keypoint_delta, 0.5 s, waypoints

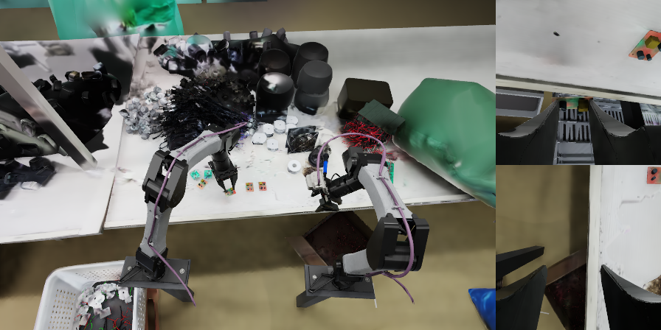R 246 849 380, -70 71 -7, -12 -2 99, 54. L -54 929 476, 9 99 -14, 92 -3 39, 29. Camera 1003, 2 85 53, 100 -2 0

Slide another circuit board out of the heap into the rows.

R500500500500500504501500495 L502508505492500520536498499
